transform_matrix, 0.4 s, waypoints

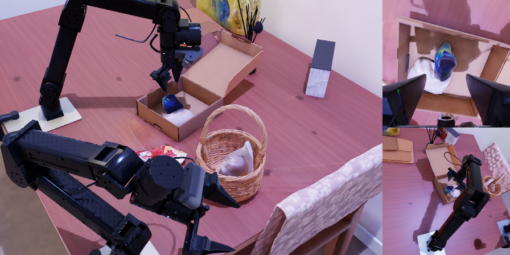R 166 -453 199, 74 -50 -46, 63 76 19, 88. L 340 141 108, 1 3 -100, 87 49 2, 61. Camera -141 -849 854, 37 67 -64, 87 -49 0
right matrix: -0.253 0.629 0.735 0.166 0.424 0.755 -0.500 -0.453 -0.869 0.186 -0.458 0.199; gripper: 0.088
left matrix: -0.489 0.873 0.008 0.340 0.872 0.488 0.031 0.141 0.024 0.022 -0.999 0.108; gripper: 0.061

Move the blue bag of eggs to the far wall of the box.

right matrix: -0.253 0.629 0.736 0.166 0.424 0.755 -0.500 -0.453 -0.870 0.186 -0.457 0.199
left matrix: -0.476 0.880 0.000 0.339 0.880 0.476 0.006 0.139 0.006 0.003 -1.000 0.042
